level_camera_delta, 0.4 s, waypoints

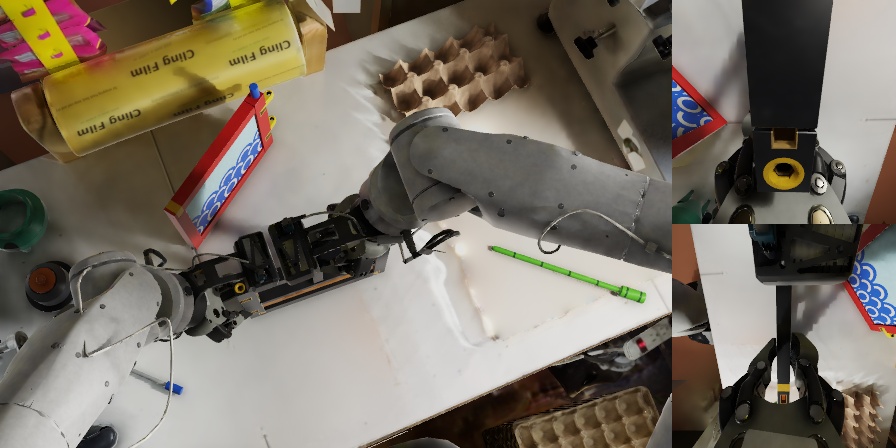R -15 904 241, -49 85 -18, -34 1 94, 19. L -133 994 199, 43 88 18, 36 1 -93, 19. Camera 1063, 0 95 30, 100 0 0

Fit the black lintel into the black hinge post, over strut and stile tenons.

R500500500500500500514 L500500500500500500485
